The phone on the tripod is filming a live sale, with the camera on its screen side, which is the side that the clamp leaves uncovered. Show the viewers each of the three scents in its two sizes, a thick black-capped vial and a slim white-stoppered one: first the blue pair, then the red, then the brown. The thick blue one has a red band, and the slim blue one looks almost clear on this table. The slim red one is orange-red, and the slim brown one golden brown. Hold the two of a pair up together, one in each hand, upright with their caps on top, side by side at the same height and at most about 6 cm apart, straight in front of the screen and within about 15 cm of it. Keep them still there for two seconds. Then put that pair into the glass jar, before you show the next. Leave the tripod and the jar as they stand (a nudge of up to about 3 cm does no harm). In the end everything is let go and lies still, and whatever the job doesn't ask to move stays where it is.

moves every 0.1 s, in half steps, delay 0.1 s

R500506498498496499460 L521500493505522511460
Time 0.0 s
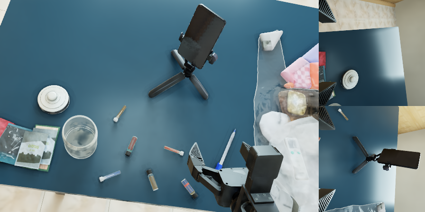C565 R561675307493558581600503506103e582659181 L426678321528559575593500464104e425666200

R499514494496492499460 L544500487512544522460
R500520492493490498460 L561510472514562530460
R500524490491488496460e550476502 L570514466515572533460e407444457
R499526488490486494463e559470504 L574518459520578538462e397440474
R505528488492486492473 L576518456523582542472
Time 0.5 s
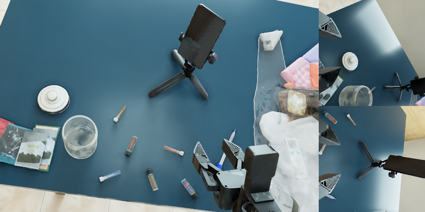C565 R560679305487562577599502515050e589656181 L441676317550557565563528428051e412659194

R498530482490484494486 L582522451522584540485
R497530480488484495500 L585518454526586539495
R497528480488484495500 L585520454528586538500
R498528482488484495500e549468517 L584516456532586537500
R498528482488484493500e552464520 L582516457534588537500
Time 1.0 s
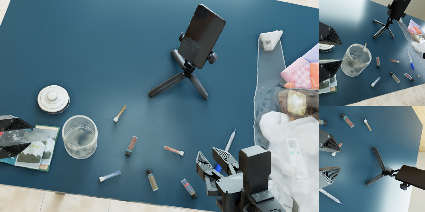C565 R559686300479569569596499529029e599650183 L464679305568565534485558420030e391648204

R500530482488484493500 L581516459536588536500
R497526480488484495500 L578516464538588536500
R497526480488484493500 L575516469540588535500
R497526480488484493500 L573518480541588533500
R495526481490484494500e539464523 L575518487543588531500
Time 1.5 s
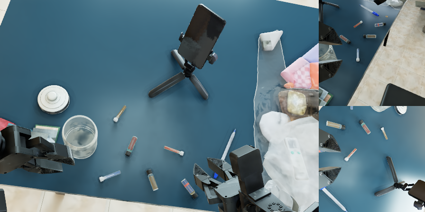C565 R558692295475577558591498542029e609643188 L484686292560580503422559480030e386644236

R497526480490484494500e539460523 L576522500544586528500
R498528476488484495500 L578528505542584527500
R497526478489484497500 L571534511540582527500
R498524484489486497500 L565536515540582527500
R498522484490488494500 L554536519536576528500
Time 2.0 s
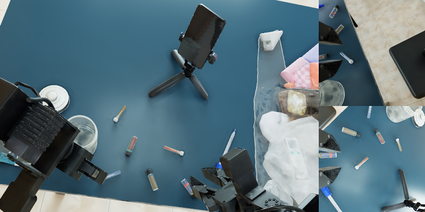C565 R557698290470583547584499555029e616635193 L499696289535594497425529559030e409648267

R499520486493490496500 L547536521532570527500e601450592
R499520488493492498500 L529530526526552522500e574446572
R500518492495494497500e512486516 L512522530521538517500
R500510498e509490510 L505510519511520510500
L505502505503506503500
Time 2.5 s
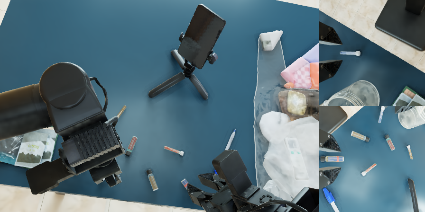C565 R556703287469587540579500561029e619632198 L506705294517598506459501591030e429641283

hold
hold
hold
R502516500 L498514500
R500530498 L498530499
R498544490 L498542492
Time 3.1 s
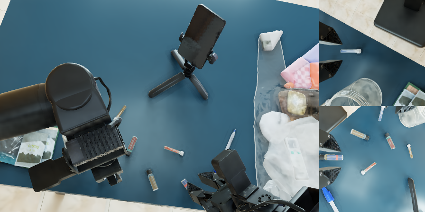C565 R557705288470586541579499561029e619632198 L506706295516598508461499592030e431641283

R498548490 L500546490e494508493
R498546490 L500542492e492498500
R498540490 L495534503
R497526495 L497522503
R498516499 L499516494e492488508
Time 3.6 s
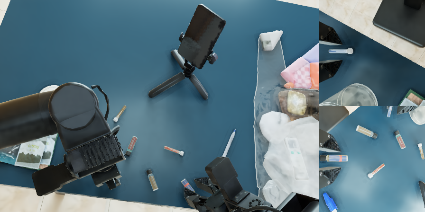C565 R557715287470587540579499561029e619633197 L506716295516598507461499592030e430643281

R496508501500502502471 L501508496498500500470e490476517
R498504499499502502471 L493500506502500501470
R498502499498500500480 L496498507502500500480
R500502498500500500489 L498500500500500500494e492476516
R500502498500500500489 L498500500500500500494e494476516
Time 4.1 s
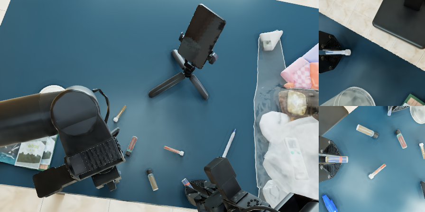C565 R556716287470587540579500561012e618634198 L507718293516598506460501592007e429641283

R499502496498500500489 L493500506502502501494
hold
hold
hold
hold
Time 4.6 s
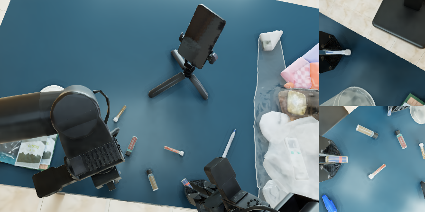C565 R556716287470587540579500561012e618634198 L506718294516598507460500592007e428639284

hold
hold
hold
hold
R500484500 L500484500
R500468500 L500468500
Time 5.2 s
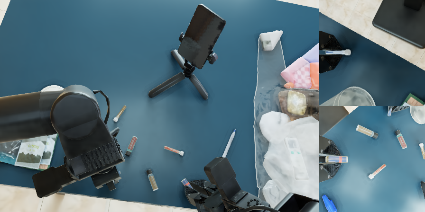C565 R556716287469587539579501561012e619633198 L506717294516599507461500592007e428638285

R502454524512484489490 L510454516486480495494
R503450545519466479490 L519448528473460490494e490454525
R498446556524452471490 L523444552464442486494e487454524
R498442565527446467490 L525442560457436486494
R495438571528442462490 L527442567452430483494
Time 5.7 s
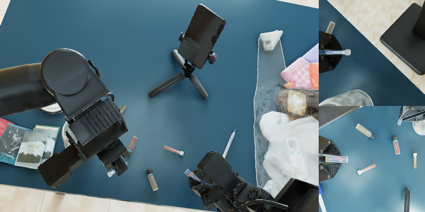C565 R557707294474587541561482577012e623627207 L511705297525596490436524573007e426631289

R492438574529440460490 L528442571450428482494
R486436576528440456490 L525444576446426483494
R483436572527440452490 L526446578444426481494
R476434576526440448490 L527448582444430481494
R478438576525442444490 L524452581441430480494
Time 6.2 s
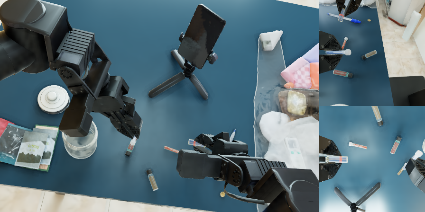C565 R557692311486585550500450586012e624622224 L520689315555579471418557502007e424629290

R474438577524446440490 L528454580439432478494
R474438577525450436490 L526456578437436479494
R470438578525452434490 L527458582436440477494
R469440576523454435490 L528456580436442475494e507538480
R469440576525456434490 L530460577436444475494e509538479
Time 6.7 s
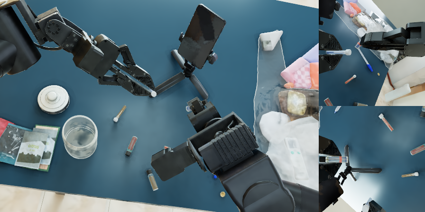C565 R552678330507576565436454561012e618622242 L527675337585548477452550428007e424633287

R468440572525458434490 L532458568437448472494
R469448565521462437490 L532462562442454473494
R470450561519466444490 L530464554447460476494
R475464548514476457490 L526474537460470481494
R481472538513482468490 L522478521471480484494
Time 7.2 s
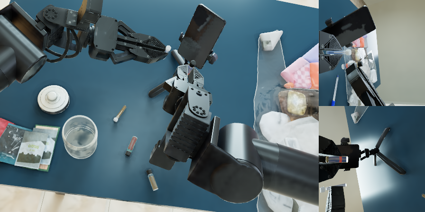C565 R545666346519555581405491529012e611618257 L533666355598522500498509400007e426639284

R488486519506490482490 L512490507485490491494
R495494505501496496490 L506496499
R496498501
hold
hold
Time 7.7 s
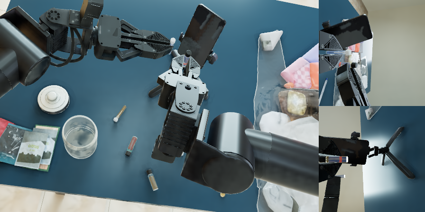C565 R543664349520550584403499523012e608616261 L535664357598517504504500400007e426641283

hold
hold
hold
hold
hold
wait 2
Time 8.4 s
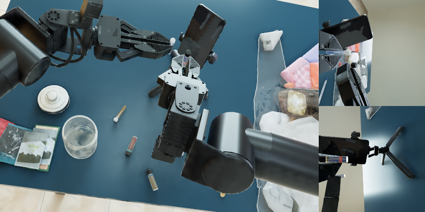C565 R543664349519550584403500523012e608616261 L535664357598517504505500400007e426641283

hold
hold
hold
hold
hold
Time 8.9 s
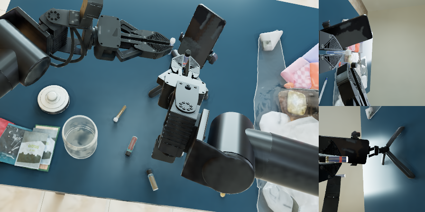C565 R543664349519550584403500523012e608616261 L535664357598517504505500400007e426641283

hold
hold
hold
hold
hold
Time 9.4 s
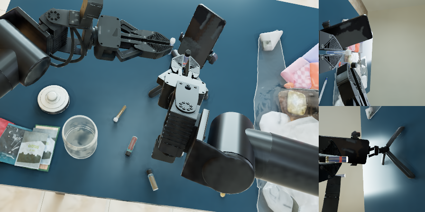C565 R543664349519550584403500523012e608616261 L535664357598517504505500400007e426641283

hold
hold
hold
hold
hold
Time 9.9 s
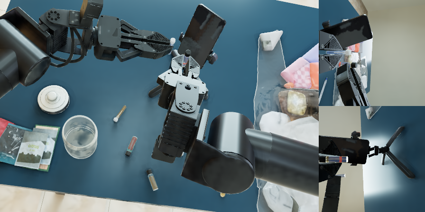C565 R543664349519550584403500523012e608616261 L535664357598517504505500400007e426641283

hold
hold
hold
hold
hold
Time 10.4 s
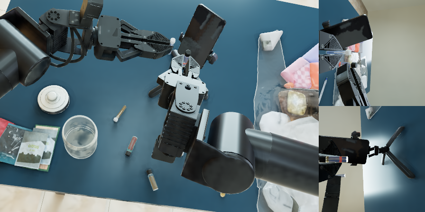C565 R543664349519550584403500523012e608617261 L535664357598517504505500400007e426641283

R475514475485506508490 L490500502503504503494
R451530452471512517490 L480500503506508507494
R413536439462514528490 L476502502509510512494
R399544433454516532490 L472504497512512514494
R383544434451520535490 L473508490514514513494
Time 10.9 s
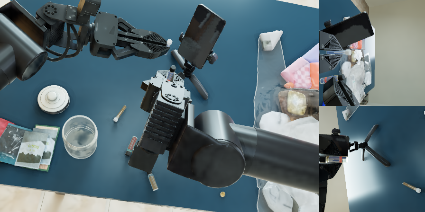C565 R532670339518570569406492532012e601619266 L533664356598522499498504400007e425639284

R379544435447522534490 L474512488514514513494
R375542436447522534490e414518542 L477514483514514513494
R377538438449524533490e418510537 L479512481514514513494
R387530446453522528490 L483512480513514511494
R397528450457520525490 L485510481511514510494
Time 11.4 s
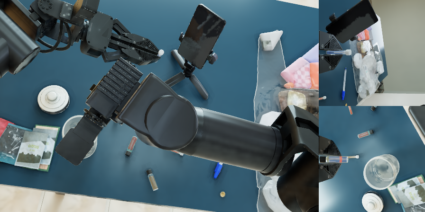C565 R502681322501597526418486555012e582625275 L528667351594532490484515402007e423636285

R422524460466516519490 L486510487508510508494
R443520469472512513490e465490515 L488508493506506507494
R471510484485506506490e485478514 L491506496503502505494
R497500503 L494502500
L495502503
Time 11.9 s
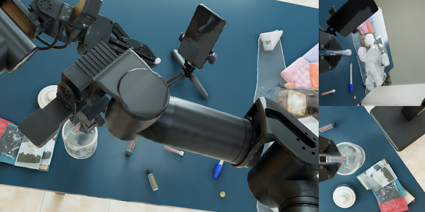C565 R487684315490599504426490566012e571627278 L527668348592537485477519405007e422635286

R500504498 L495502503
R501504498 L497502503
R502504500 L497502503
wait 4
R496522499
R492542500
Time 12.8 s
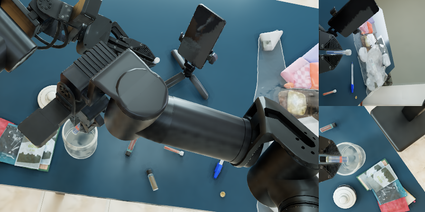C565 R487685315491600504426491566012e571627278 L526668348592538486477519405007e422634286

R491564498
R493572498e495508497
R497574497e495506497
R500568500
R498556500
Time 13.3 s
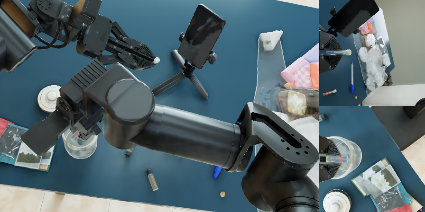C565 R485700315491599504426490566012e569630277 L526668348592538486477519405007e422634286

R497550497
R498534499
R499522496
R498510499500500502514
R498506499500500502505
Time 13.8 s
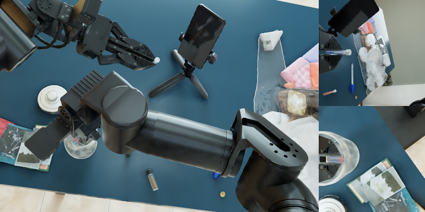C565 R485709315491600504426491566012e567633276 L526668348592538486477519405007e422634286

hold
hold
hold
hold
hold
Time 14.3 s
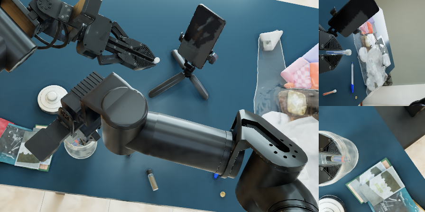C565 R485710315490599504426490566017e567633276 L526668348592538486477519405007e422634286

hold
hold
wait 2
R502478500 L484506494506506507494
R502460500 L467510490510512514494
R503428503 L451510485515518519494
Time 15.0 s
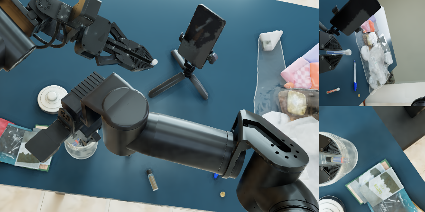C565 R485708314491599503426491566016e568632276 L524670347590541484474520406007e421633286

R503410503 L446510483518522522494
R503396505 L441514480521524528494
R503392503 L438514476524524529494
R535430501499518504500e541456508 L439512470526526531494
R570470499498536507500e568474491 L439514464529528532494
